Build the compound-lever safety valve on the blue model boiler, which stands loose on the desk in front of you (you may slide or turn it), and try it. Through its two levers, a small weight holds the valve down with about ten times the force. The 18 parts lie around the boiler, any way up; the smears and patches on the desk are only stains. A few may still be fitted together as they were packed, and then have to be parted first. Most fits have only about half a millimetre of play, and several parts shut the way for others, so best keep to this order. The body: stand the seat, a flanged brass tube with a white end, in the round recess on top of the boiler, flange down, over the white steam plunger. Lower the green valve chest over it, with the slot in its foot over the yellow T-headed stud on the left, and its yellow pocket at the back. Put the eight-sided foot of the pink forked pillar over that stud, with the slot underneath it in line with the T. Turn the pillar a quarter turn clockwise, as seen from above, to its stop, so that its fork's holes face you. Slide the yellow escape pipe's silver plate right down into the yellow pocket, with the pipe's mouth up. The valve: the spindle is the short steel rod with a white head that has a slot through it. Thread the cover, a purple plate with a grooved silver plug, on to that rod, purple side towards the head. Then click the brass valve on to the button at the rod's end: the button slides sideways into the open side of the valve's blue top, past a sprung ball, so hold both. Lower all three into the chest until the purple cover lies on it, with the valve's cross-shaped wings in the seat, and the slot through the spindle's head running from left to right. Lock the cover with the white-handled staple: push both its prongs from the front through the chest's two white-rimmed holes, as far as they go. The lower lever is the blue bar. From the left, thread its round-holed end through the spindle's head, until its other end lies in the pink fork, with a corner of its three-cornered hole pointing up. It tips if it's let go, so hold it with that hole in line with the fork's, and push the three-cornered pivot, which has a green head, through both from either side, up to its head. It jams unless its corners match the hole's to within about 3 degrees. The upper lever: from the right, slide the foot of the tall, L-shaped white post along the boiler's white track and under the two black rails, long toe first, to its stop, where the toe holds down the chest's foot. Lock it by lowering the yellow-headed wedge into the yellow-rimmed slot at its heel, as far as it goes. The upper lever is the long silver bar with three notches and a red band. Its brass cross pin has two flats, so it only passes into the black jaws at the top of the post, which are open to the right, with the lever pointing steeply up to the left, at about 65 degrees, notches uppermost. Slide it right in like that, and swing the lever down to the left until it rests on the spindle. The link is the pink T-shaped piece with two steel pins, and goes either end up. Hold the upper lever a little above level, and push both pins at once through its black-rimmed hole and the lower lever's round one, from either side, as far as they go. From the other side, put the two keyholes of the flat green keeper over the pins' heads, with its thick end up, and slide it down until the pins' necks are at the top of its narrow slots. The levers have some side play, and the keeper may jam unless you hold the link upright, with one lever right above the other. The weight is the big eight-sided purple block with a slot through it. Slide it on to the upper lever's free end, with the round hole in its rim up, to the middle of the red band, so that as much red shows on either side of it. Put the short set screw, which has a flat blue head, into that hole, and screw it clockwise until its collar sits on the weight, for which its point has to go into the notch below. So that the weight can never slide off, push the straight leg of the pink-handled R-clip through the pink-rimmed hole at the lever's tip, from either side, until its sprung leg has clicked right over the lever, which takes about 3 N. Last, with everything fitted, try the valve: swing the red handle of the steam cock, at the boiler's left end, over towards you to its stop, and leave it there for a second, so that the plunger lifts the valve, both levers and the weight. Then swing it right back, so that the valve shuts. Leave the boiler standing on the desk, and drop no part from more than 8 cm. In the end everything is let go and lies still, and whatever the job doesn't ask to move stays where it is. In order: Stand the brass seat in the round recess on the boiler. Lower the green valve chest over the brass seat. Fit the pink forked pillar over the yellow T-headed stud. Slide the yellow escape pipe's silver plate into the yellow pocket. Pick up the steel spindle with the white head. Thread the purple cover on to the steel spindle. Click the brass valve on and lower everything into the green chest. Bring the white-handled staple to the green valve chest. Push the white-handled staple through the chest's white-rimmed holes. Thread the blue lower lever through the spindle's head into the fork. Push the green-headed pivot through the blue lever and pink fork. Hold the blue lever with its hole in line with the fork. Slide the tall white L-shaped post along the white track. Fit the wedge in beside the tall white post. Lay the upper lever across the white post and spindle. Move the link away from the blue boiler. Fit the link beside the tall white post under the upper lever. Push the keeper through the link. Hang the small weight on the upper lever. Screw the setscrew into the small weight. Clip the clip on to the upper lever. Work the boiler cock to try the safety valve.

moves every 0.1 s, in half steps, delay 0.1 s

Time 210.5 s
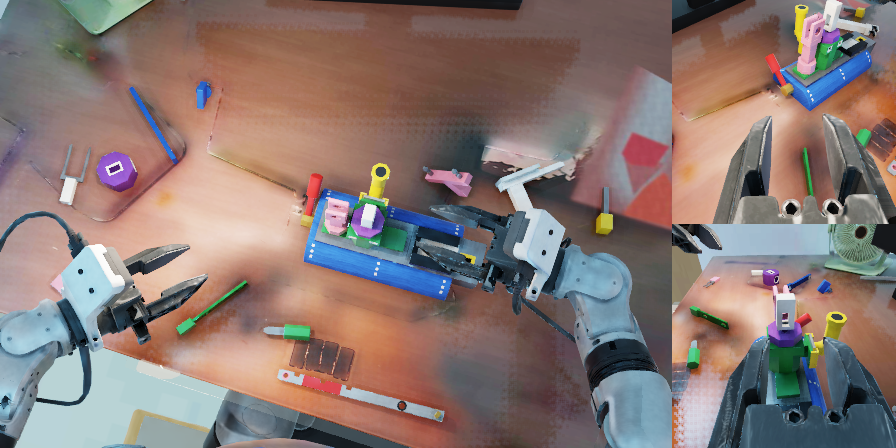C577 R523708297407511536536500593035e564681242 L466709288581530550555489417033e419684222

R544446402482550483500 L370560554471438530500
R542448400482550483500 L370562552471438528500e499506516
R538456413485546485500 L367564550471438528500e499514529
R537462428487542486500 L365564549471438528500
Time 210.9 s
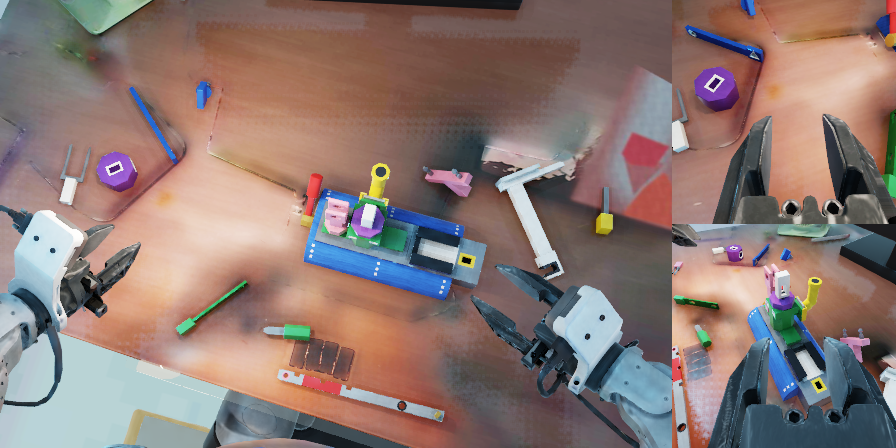C577 R536699281427528562565500576035e576659218 L445720297552553567583489445033e418681223

R512480457491522496500 L375562539471444528500
R498494480496508501500 L394556529472450524500
R495502495 L433536513482470514500
R499504496 L465522501489486506500
